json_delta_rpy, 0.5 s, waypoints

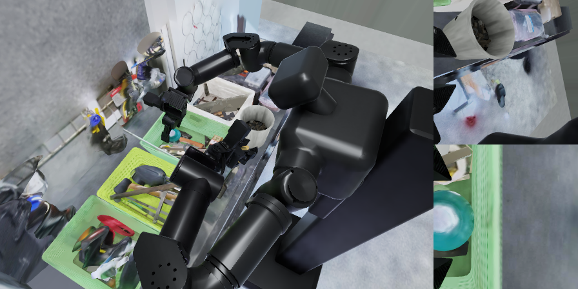R 537 -6 36, 18 1 -98, 6 -100 0, 88. L 164 3 221, -23 -78 -59, -94 34 -8, 33. Camera 28 504 998, 26 -48 -83, -88 -48 0

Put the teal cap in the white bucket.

{"right": {"position": {"x": -0.1, "y": -1.2, "z": -12.2}, "rotation": {"roll": -0.1, "pitch": 0.2, "yaw": 0.3}, "grip": 0.27}, "left": {"rotation": {"roll": 0.0, "pitch": -0.1, "yaw": 0.0}}}
